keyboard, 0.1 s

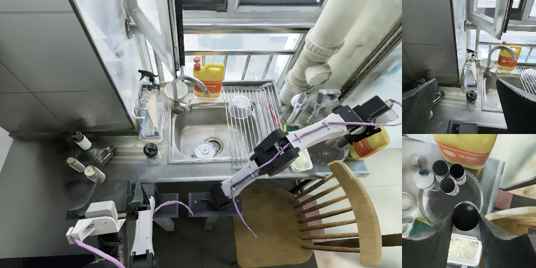R 593 736 404, 72 66 22, 29 0 -96, 37. L -182 503 150, -13 -18 97, 99 0 14, 87. Camera 962, 2 88 48, 100 -2 0

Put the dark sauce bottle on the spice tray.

R> x37
